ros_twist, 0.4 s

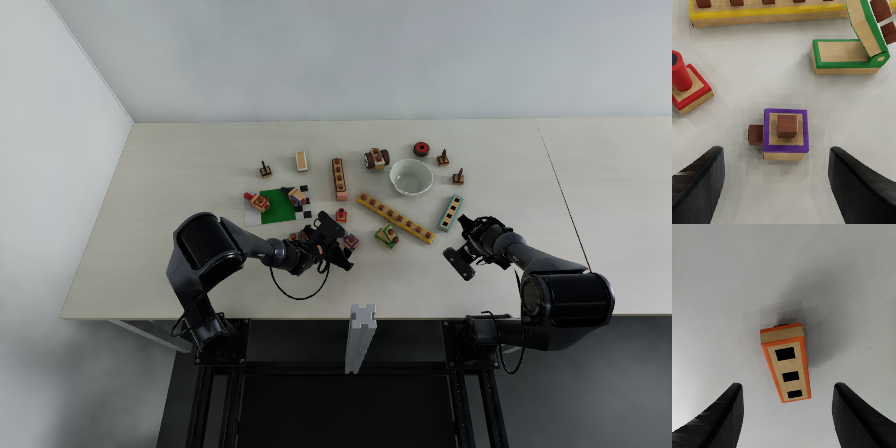R 244 -358 80, 34 -31 -89, 80 59 10, 51. L 254 12 53, 50 -49 -71, -70 -72 0, 62. Camera -170 16 934, 48 1 -88, 2 -100 0

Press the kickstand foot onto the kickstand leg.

right_twist: {linear: {x: 0.013, y: -0.014, z: 0.011}, angular: {x: 0.45, y: -0.33, z: -1.24}}
right_gripper: {position: 0.051}
left_twist: {linear: {x: 0.000, y: -0.001, z: 0.001}, angular: {x: 0.00, y: 0.00, z: 0.00}}
left_gripper: {position: 0.062}
